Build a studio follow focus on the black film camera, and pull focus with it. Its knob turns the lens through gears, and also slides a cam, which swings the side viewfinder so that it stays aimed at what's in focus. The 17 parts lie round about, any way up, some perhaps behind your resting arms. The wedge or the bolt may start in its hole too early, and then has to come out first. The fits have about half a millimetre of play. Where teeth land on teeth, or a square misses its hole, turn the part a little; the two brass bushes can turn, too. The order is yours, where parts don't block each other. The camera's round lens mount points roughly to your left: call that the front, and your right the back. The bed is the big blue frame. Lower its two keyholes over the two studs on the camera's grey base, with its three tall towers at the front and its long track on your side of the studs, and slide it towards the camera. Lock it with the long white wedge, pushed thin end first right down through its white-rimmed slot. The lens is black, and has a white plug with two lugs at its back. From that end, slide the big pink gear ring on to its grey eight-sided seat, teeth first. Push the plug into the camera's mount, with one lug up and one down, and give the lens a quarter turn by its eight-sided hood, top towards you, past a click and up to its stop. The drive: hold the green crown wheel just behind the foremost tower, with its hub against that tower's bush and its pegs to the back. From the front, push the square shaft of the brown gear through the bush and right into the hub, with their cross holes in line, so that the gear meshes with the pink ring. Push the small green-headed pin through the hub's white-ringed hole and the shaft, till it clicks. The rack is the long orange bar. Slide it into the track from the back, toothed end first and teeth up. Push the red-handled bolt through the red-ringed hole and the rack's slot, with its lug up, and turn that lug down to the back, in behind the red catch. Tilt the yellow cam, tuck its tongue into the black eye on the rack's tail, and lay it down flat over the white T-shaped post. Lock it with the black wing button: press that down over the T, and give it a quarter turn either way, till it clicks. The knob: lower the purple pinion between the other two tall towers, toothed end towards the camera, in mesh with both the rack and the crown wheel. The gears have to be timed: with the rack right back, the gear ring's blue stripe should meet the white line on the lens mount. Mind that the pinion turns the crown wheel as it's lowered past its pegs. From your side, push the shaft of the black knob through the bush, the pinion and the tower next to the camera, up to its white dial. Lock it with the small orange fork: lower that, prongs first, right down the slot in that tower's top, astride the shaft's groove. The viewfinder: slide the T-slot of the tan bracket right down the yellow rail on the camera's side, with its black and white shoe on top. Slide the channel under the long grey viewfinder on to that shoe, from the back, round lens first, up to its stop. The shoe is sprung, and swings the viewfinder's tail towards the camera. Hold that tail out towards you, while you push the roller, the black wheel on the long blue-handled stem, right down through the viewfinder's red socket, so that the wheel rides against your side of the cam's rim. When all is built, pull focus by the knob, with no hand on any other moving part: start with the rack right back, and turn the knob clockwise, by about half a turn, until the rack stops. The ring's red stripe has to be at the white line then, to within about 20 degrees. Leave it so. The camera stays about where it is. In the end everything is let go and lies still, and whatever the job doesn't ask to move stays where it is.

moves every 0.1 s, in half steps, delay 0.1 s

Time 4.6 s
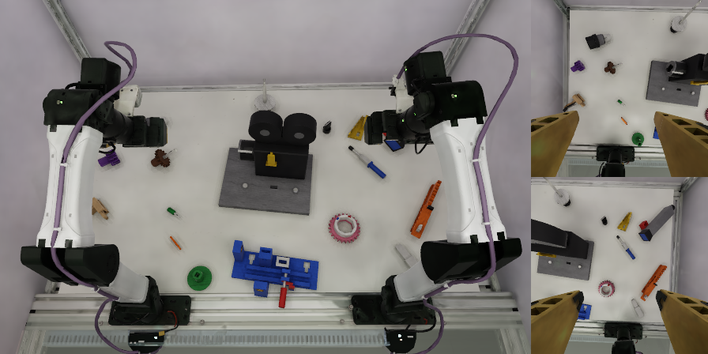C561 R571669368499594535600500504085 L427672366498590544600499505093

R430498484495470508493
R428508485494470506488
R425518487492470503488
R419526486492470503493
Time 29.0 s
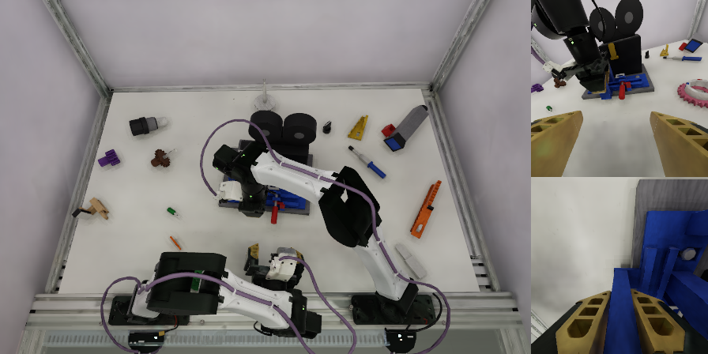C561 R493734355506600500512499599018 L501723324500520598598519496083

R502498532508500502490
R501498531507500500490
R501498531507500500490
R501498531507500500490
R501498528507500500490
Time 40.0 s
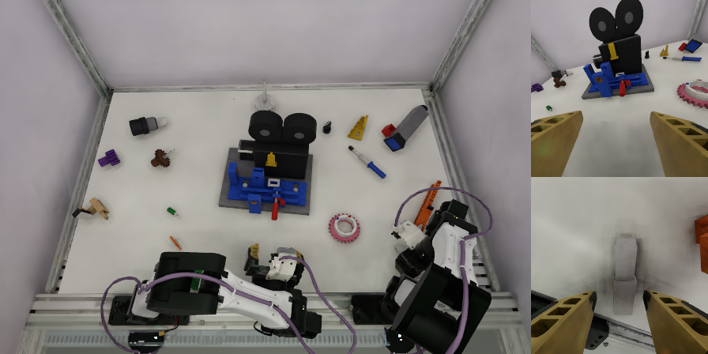C561 R598743316503600496586500551057 L501723324500520598598519496083

R504512509
R504508509
R505504511
R505504511
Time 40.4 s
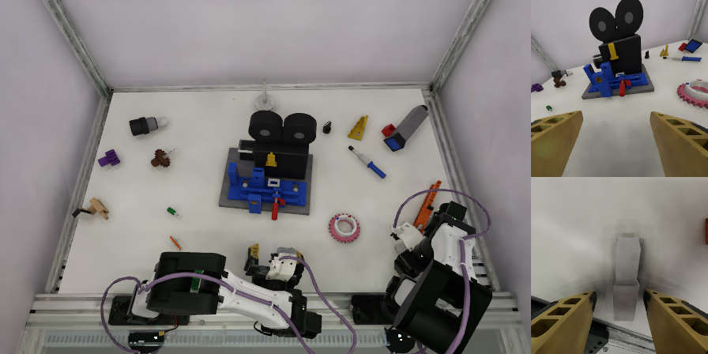C561 R598745316503600495586500551057 L501723324500520598598519496083

R505504511
R504504509
R503504508501500502460
R502502506500500500460
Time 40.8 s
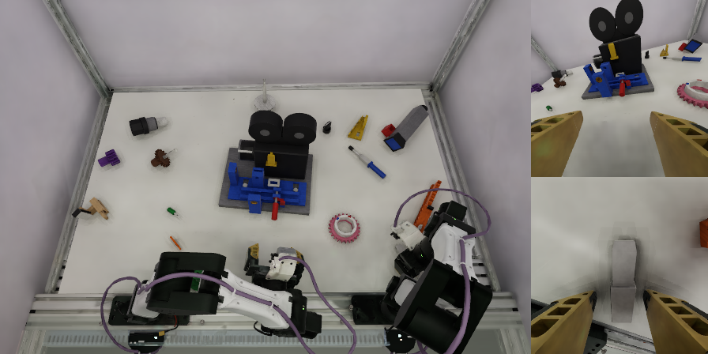C561 R598745317503600497586499551047 L501723324500520598598519496083

R501502504500502500463
R500502500500502500475
R500502500500502500475
R500502500500502500475
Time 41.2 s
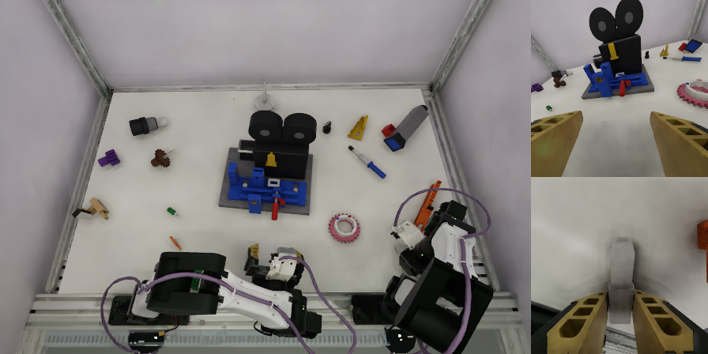C561 R598745317503600497586499551026 L501723324500520598598519496083

R492490488493500504490
R485478477488500508490
R487456480490500507490
R490434488493500504490
R504428507503500498490
R509434513508500495490
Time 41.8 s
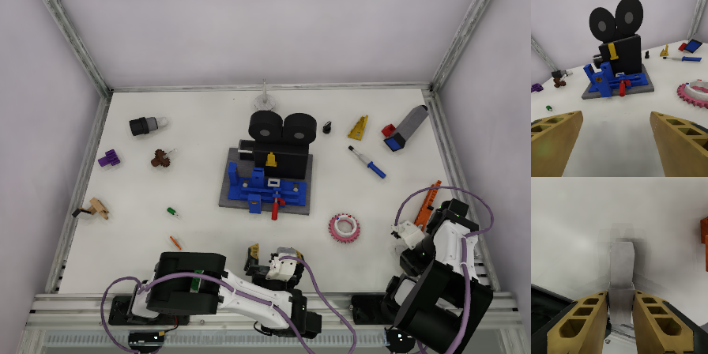C561 R597741316501600494586502551026 L501723324500520598598519496083

R503456505
R499470498
R498478497
R499478498
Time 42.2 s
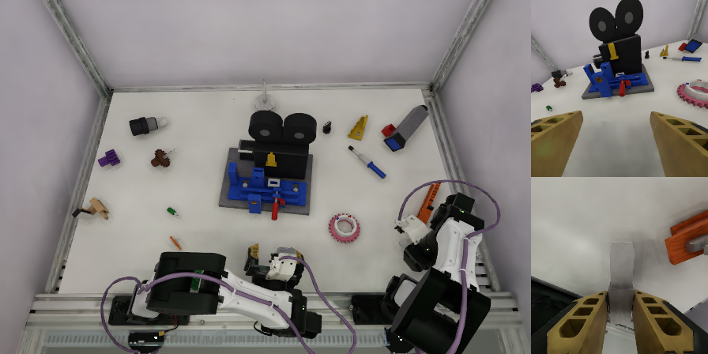C561 R598737318503600496586499551026 L501723324500520598598519496083

R500478500
R500478500
R500482500
R499490498
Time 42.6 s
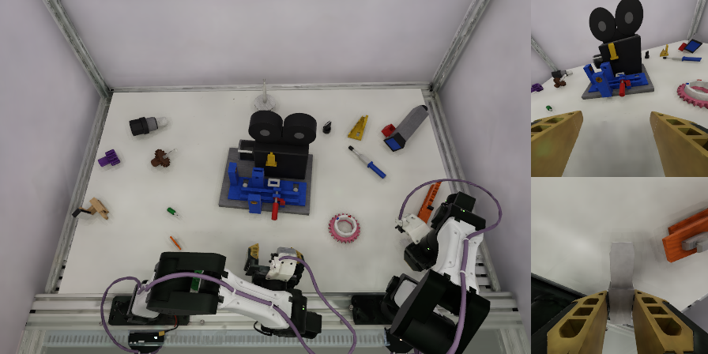C561 R598735318503600497586499551026 L501723324500520598598519496083

R499496498
hold
hold
hold
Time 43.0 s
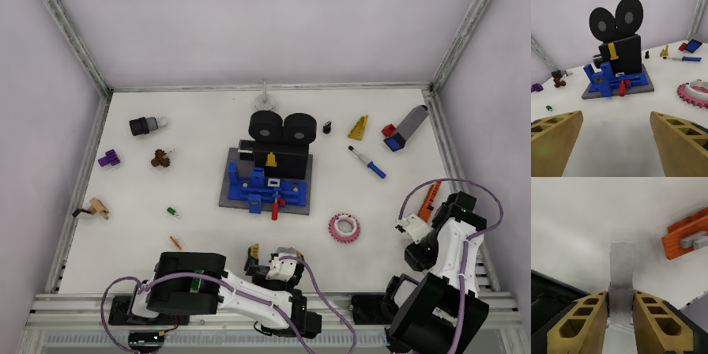C561 R598734317503600497586499551026 L501723324500520598598519496083

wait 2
R492498498496510505490 L506506498497502502494
R481496493491518508490 L514512496493506504494
R472494490489526512490 L520516494490508507500
R464496485484530515490 L521520491488510508500
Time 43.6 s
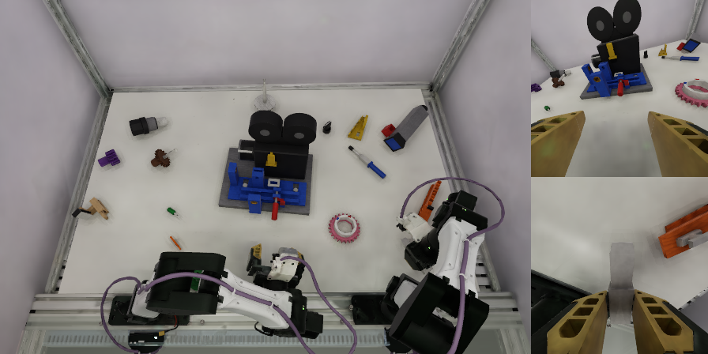C561 R597733317502600496588500547026 L503723323501521598598519495078

R446488490480532520490 L520520487485516510493
R433480496473534525490 L521522481483522514493
R422474501471536529490 L530516476482530512490
R419472500469542530490 L540510474482536512494
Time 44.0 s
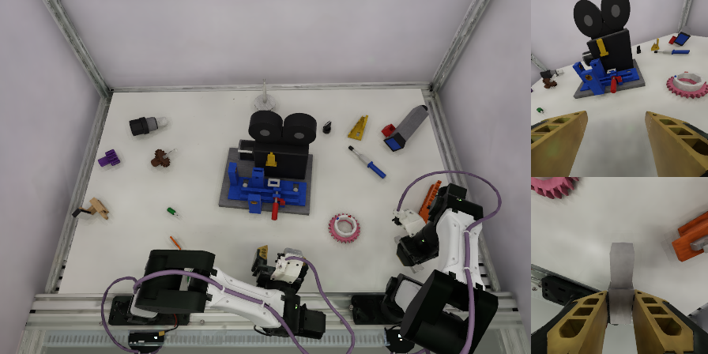C561 R590731318492599489592511537026 L506724322507527596597521487070

R416472495466544529490 L548504471486540511492
R415470493465544530490 L554496470489544509495
R415470493463544531490 L558486467495548508500
R415470493461544532490 L559476466499550506500
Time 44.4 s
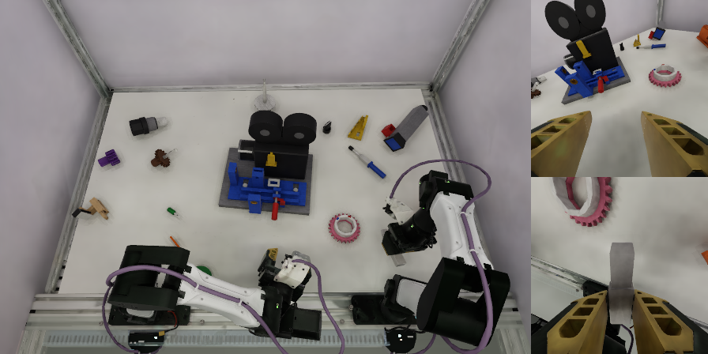C561 R579726320477595480594527520026 L511723319523534591592524468061

R413468495460544531490 L562462467504552499500
R413466495460544531490 L564452466507552496500
R414464496460544531490 L562454471514550496500
R414464496459544532490 L563458476518548495500
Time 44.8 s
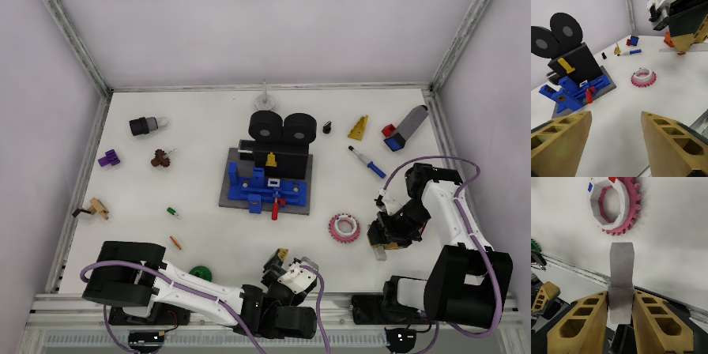C561 R567722322460588474591541498026 L517718316542533585581528449061

R413464499459542532490 L556460483524546496500
R415464501459542532490 L549454487530546495500
R414464503459542532490 L539438494534542490500
R415462505459544532490 L532424498539540487500
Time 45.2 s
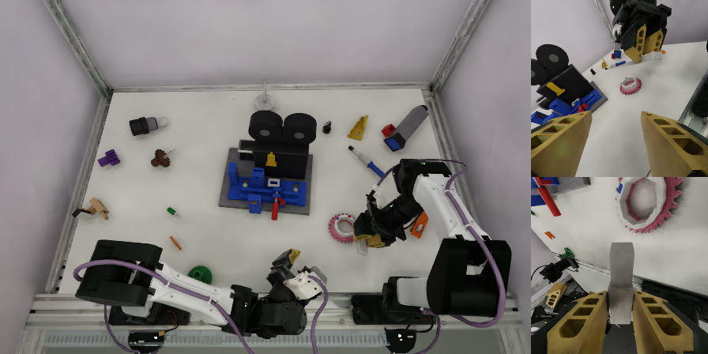C561 R556717323443577471582552476026 L523715314558526577567538437061

R416464510459542532490 L521418503540532484500
R424468516465540530490 L512420504538528482500
R438476519471534526490 L508430502531522482500
R446480516475528521490 L504446502521516484500
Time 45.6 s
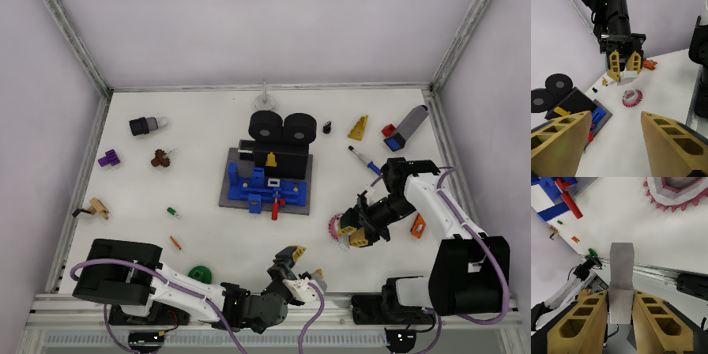C561 R545712324429564471569556454026 L525708315568513572558550436061

R453484512479522519490 L501458502515512486500
R457488507482518516490 L498470504508508487500
R464490504485516514490 L496478505505508490500
R468494502487514513490 L496480505504506488500
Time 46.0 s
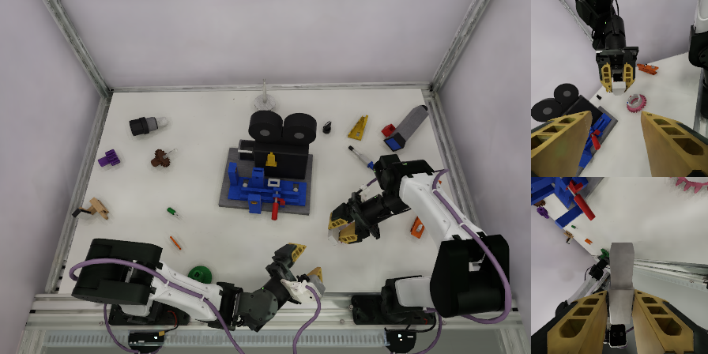C561 R539709326422557474560556443026 L524705315571508570556555438061

R476496496490510511490 L498480504501506487500
R479500490492504510490 L501480504501506487500
R480502484494502509490 L502482503500506488500
R480504477494498509490 L502482503500506488500
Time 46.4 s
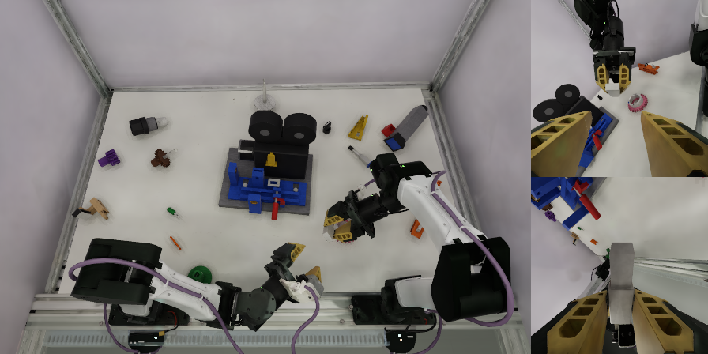C561 R536708326419554476556556439026 L524705315571507570556556438061

R484504479495498508490 L501482502500506488500
R487504487495500508490 L501482502500506488500
R489504490496500505490 L503482501500504488500
R491504489496500505490 L503484498499502491500
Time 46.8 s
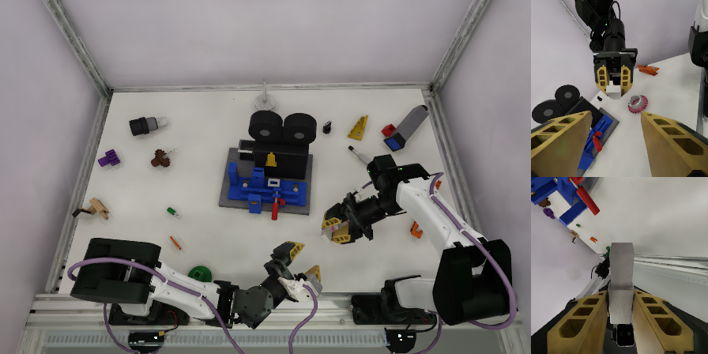C561 R535708325419553475556556439026 L524704316572506569556555437061

R491504489496500505490 L502490499500502493500
R493504490497500507490 L502496499
R495504492
R495502496
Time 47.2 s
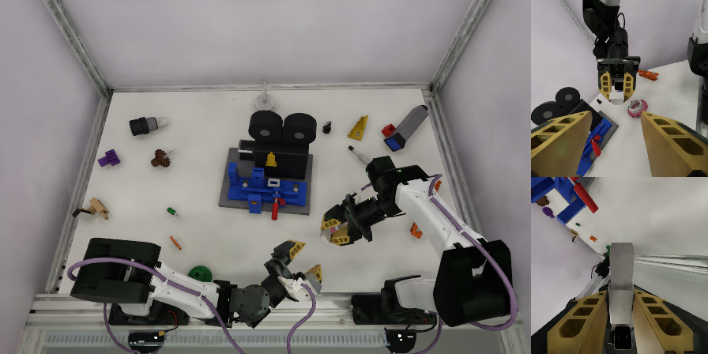C561 R534708324418551474555556438026 L524702316573503568557552436061

L498506501
L498506501
L498506501
L500506500
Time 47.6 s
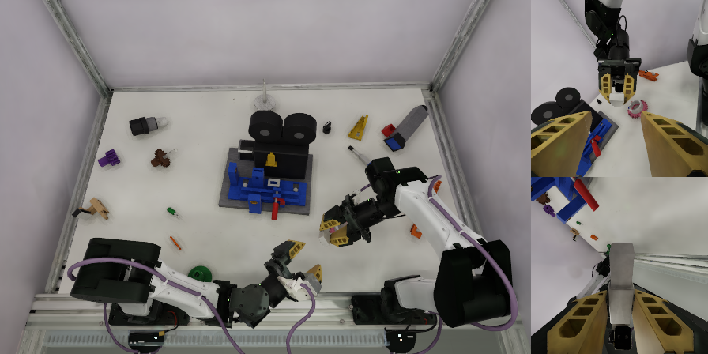C561 R533708324417550474554557438026 L524702316573502568557552436061

L500504500
L501504502
L500506500
L505508504499500506500
L512512507497502507500
L520510516497502507500
L527506520
L536502522498500504500
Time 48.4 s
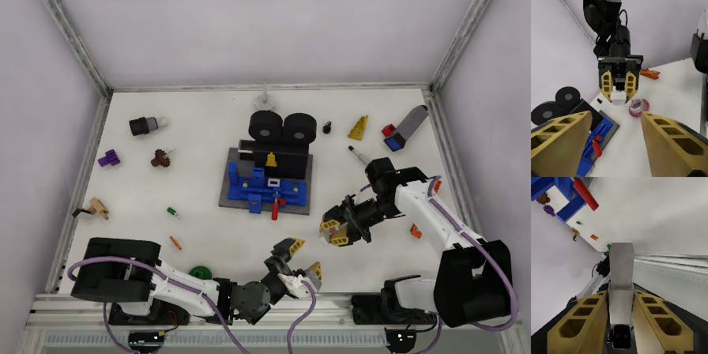C561 R533708324417550474554557438026 L524703318573504568557553437061

L541500519
L535502510
L530504509
L529504508
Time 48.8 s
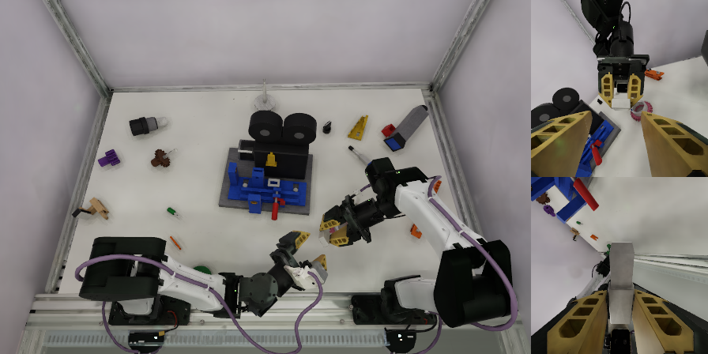C561 R533708324417550474554557438026 L528702322572504569557553437061

L530504509
L530502509
L528502510
L526502507
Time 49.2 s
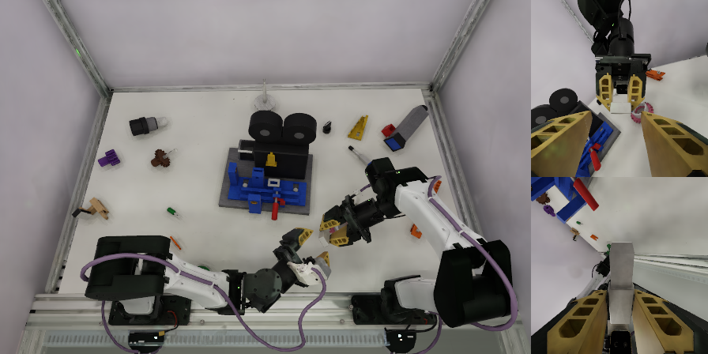C561 R533708324417550474554557438026 L529703324572504569557553437061

L523502506498500501500
L522502505
L521500503
L520500501
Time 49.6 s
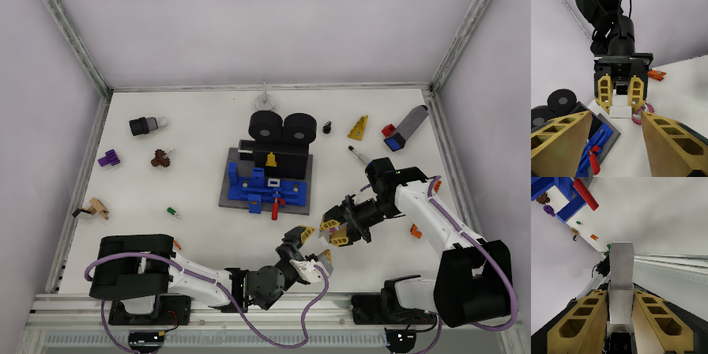C561 R533708324417550474554557438026 L531703325572505569557553437061

L519500500
L516500499
L516500499
L516500499
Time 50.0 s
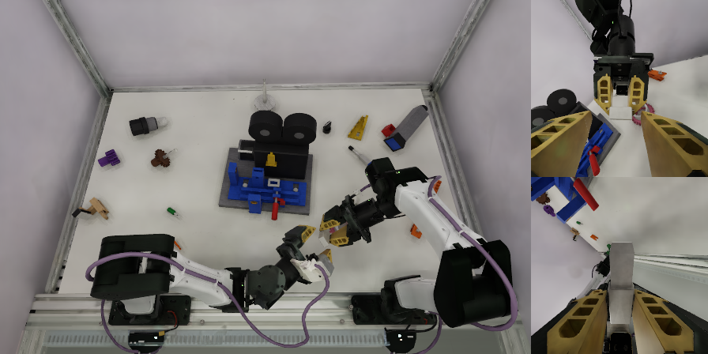C561 R533708324417550474554557438026 L531703325572505569557553437061

L513500498500500500460
L507502500498500501460
L503504501499500503460
L498498504500498500475
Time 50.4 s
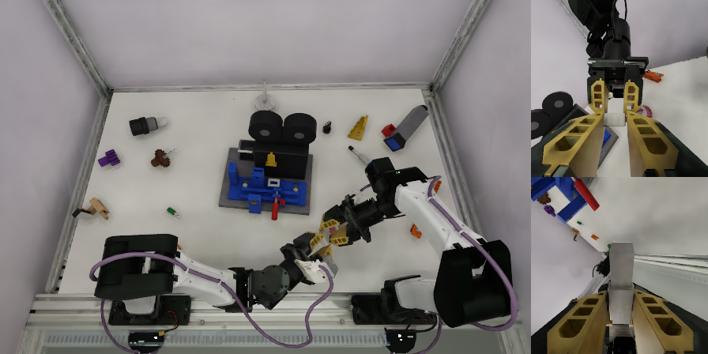C561 R533708324417549474553557438026 L533703325573505568556553436026

L498498504500498500475
L498498504500498500475
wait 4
R502502499499500498514
R502502499499500498514
R502502499499500498513
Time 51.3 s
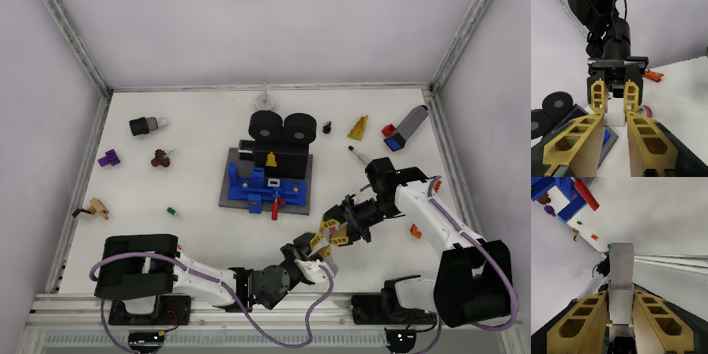C561 R533708324417550474553557438032 L533704325573506568556553436026

L499496498
L499492496
L499492496
R510494489499494498500 L499492496
R519488478497490499500 L499492496
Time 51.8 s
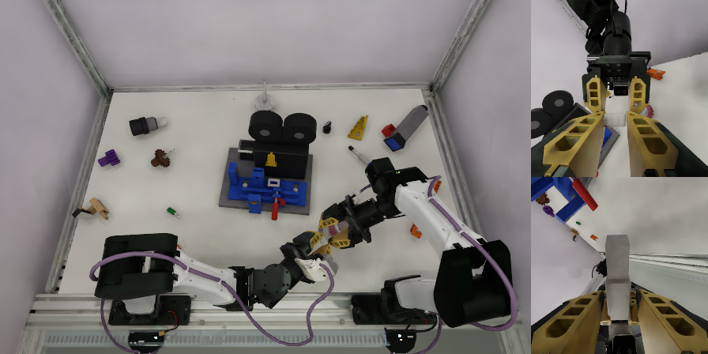C561 R534708324418550474554556437038 L533704326572507569555554436026

R536474486497490499500 L499492496
R550462496497492499500 L499492498
R543468508497496499500 L497494502
R529478508500498500500 L498494501
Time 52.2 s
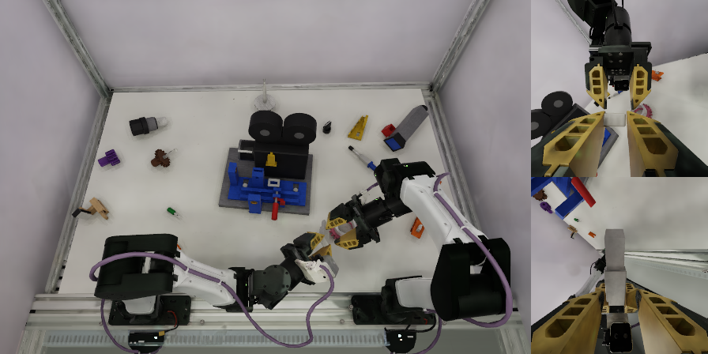C561 R538705323418550472555556438039 L533704325573506568555553436026

R517484508
R514486515500500500500
R514486522500504500500
R512488523
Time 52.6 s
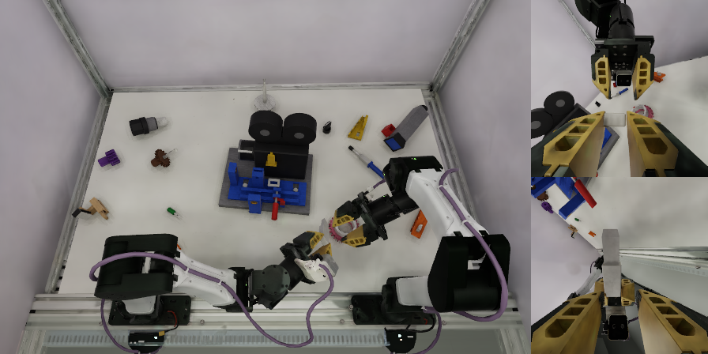C561 R541703323418550471556556439039 L533703325572505569557553437026

R510490520501504502500
R506492517
R506494513
R503494512
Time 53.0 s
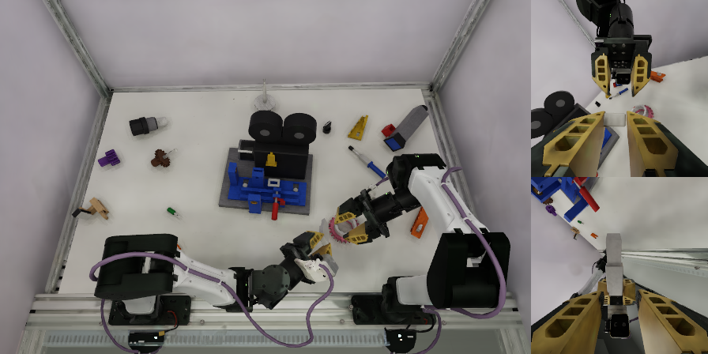C561 R542703324418550473555556438039 L533703325572505569557553437026

R503494512
R503494512
R504494509
R502496506
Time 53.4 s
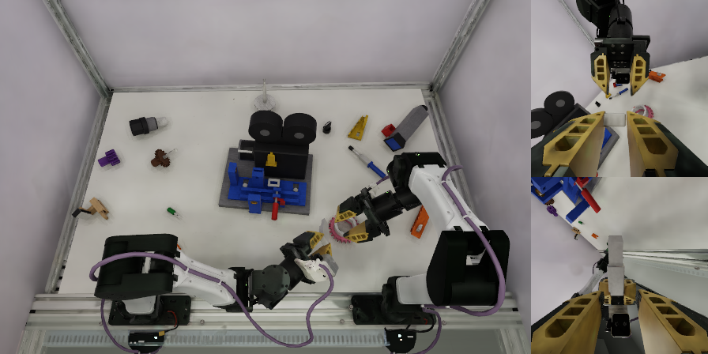C561 R543702326418550473555556438039 L533703325572505569557553437026

hold
hold
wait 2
L488512510488490500490
L477522520477482498490
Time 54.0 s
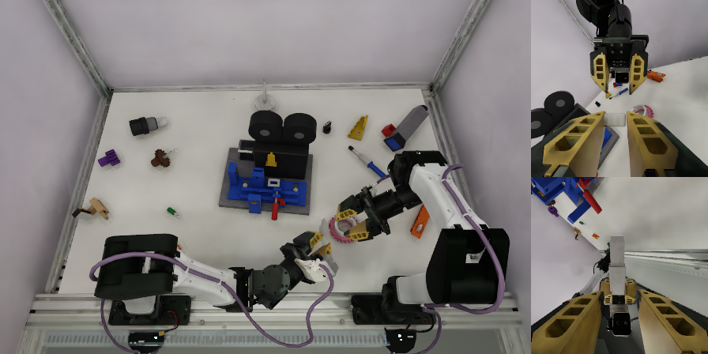C561 R543702326418550473554556438039 L533703325572505569557552436026

L465510530468474492490
L454490539465466487490
L445470548465460480490
L443462551466456477490
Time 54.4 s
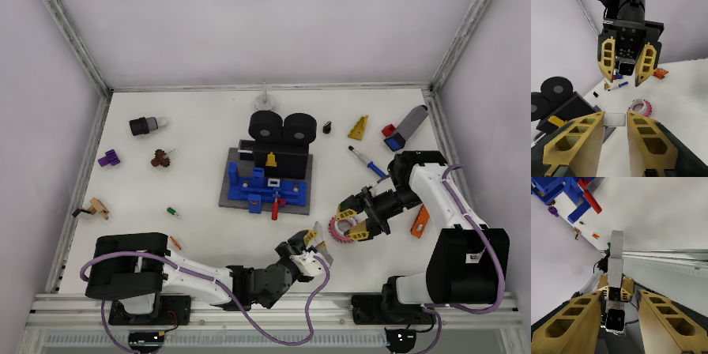C561 R543702326418550473554556438039 L529705327567512574564541435026

L442468547467458479490
L442480543467462483490
L459498558463466495490
L476512577460468505490
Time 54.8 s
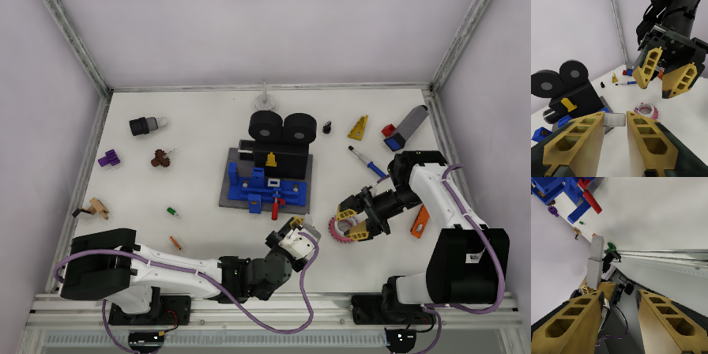C561 R543702326418550473554556438039 L522700332556517581579521442026

R498506511511500498507 L486522592459470510490
R496510524522498497507 L487536590459474514490
R496514531529498498500 L491556570463482520490
R492518536538496497513 L485564565459482522490
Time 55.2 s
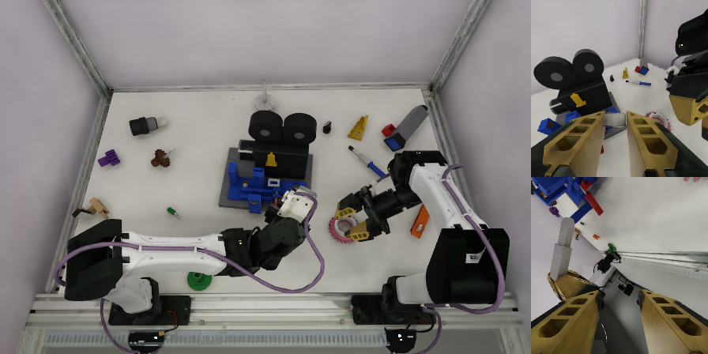C561 R543703327418551474554558440045 L520697347542529586588508454026

R487518535547494496513 L479558566457480518490
R487516528543494496507 L477544556464482514490
R486518526547494496514 L468544557463478512490
R485524529549494494514 L459550555460476512490
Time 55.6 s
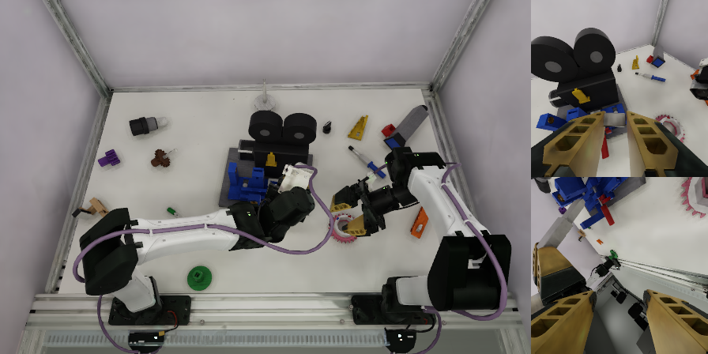C561 R541704332418555482556568452060 L517701357532545584593504463026

R488524525540494495508 L466544543466480510490
R486522530546494494510 L456544546463476510490
R485522536552494495510 L449544543459474510490
R481522536559492495505 L447534558461470506490
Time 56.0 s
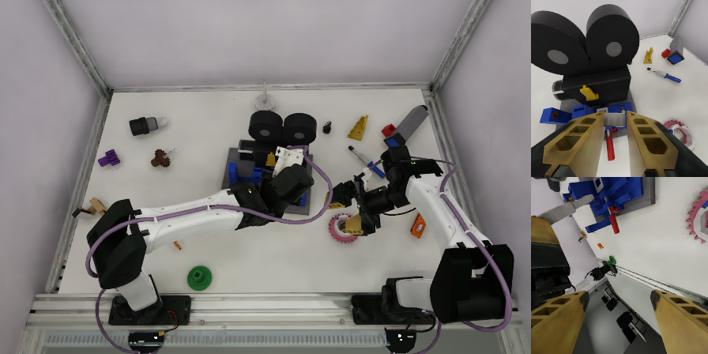C561 R539707334420559488559574467077 L512704365522557579596499473026

R481520544563492495500 L440528565463466502490
R479518549566492495500 L455536548473474503490
R480516554569492496500 L470544531481484503490
R478512555572492496500 L481556508484492508490
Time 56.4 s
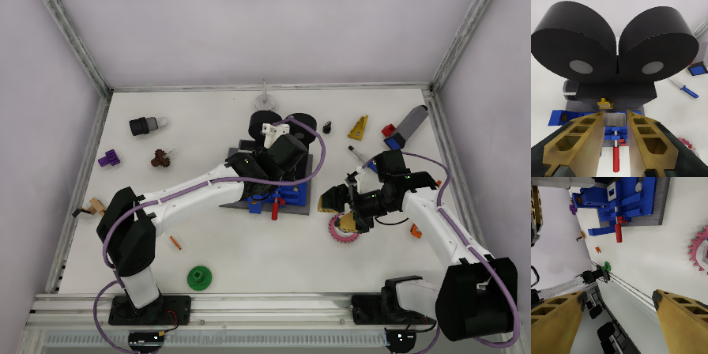C561 R537710337422562497562578488079 L506704376513565575599493489026

R479508556573492498500 L484560494486496511490
R478504557575492499500 L482552495489498512490
R476500559578492499500 L482548495489498512490
R476494559580490498500 L485542495490498511490
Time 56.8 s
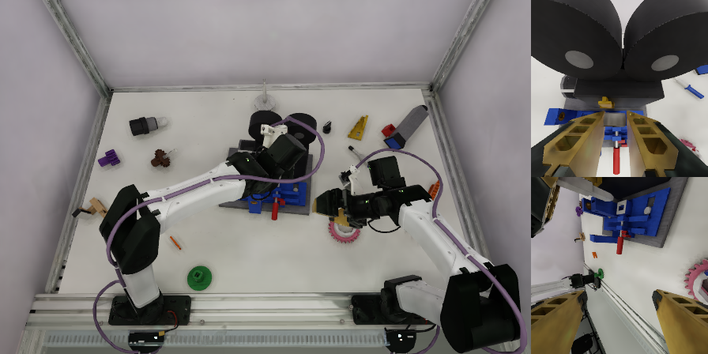C561 R534715341423563508563577509079 L505708376512567573599492491026

R475490561583490499500 L486538497490498511490
R475484561584490500500 L484538498490498511490
R474482560587490501500 L484538498490498511490
R474478560587490501500 L484534498492498510490
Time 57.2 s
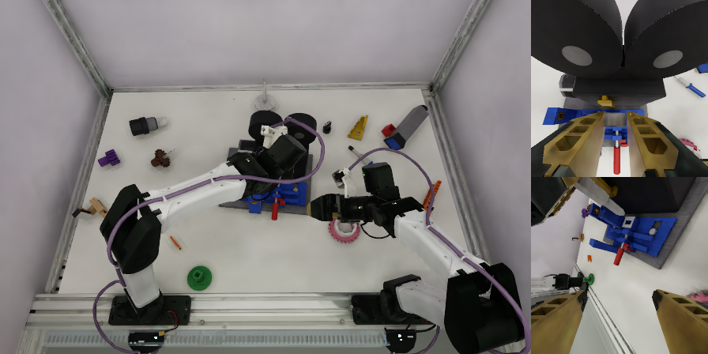C561 R531718346423561519563571532079 L505709376511568572599493491026

R474474560588492503500 L487524494494498509490
R474472560588492503500 L491514494497498507490
R473474558588492503500 L495506496
R474470555588492503500 L496502498
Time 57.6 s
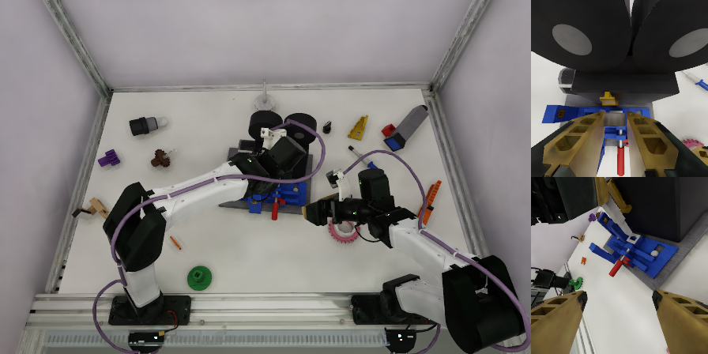C561 R529720351422554531561558554079 L504712376509571570600496492026

R473464553589492504500
R476464547584492505500
R477468541580492505500
R483462533568496506500
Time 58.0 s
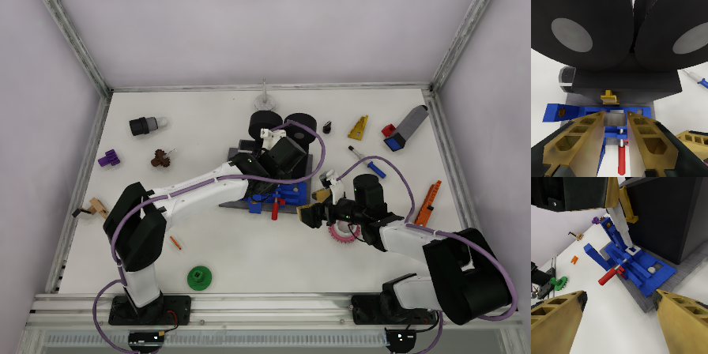C561 R526724356420547539558541570079 L503713375508571570600496492026

R486460523552498507500
R490458518542500506500
R493468512532502505500
R494482506524502504500
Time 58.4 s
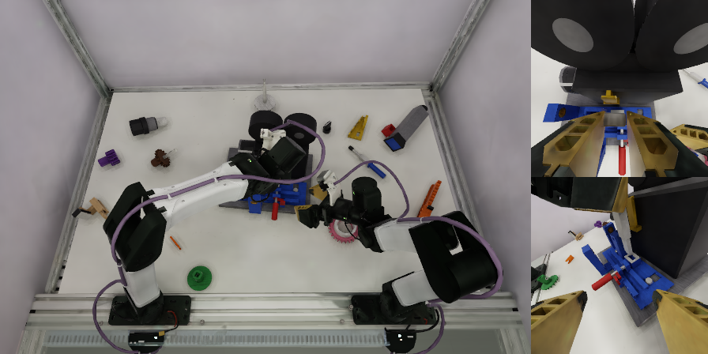C561 R524725358419541542556530577079 L503713375508571570600497492026

R495488503519502504500
R497490502518502502500
R497486502518502502500
R498480504521502503500
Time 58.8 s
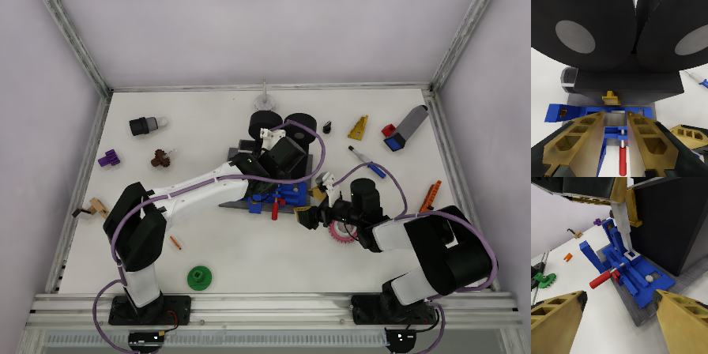C561 R524727358420542542556530577079 L503713376507571570600497493026

R496476505521502503500
R496476505519502504500
R496476505519502504500
R497476507519502504500
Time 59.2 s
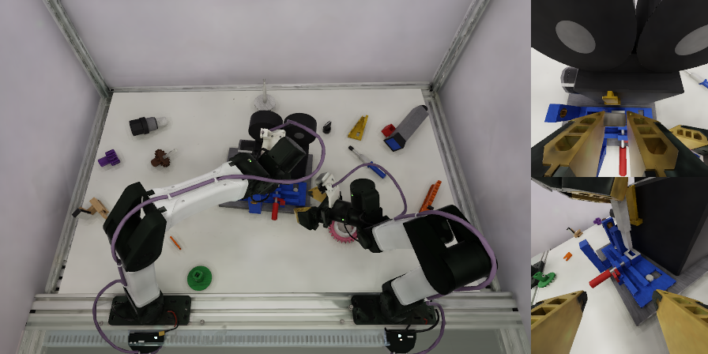C561 R524727357420542542556530577079 L503713376507571570600497493026

R497476507519502504500
R498472511518502505500
R497474509516502506500
R497478509513502506500
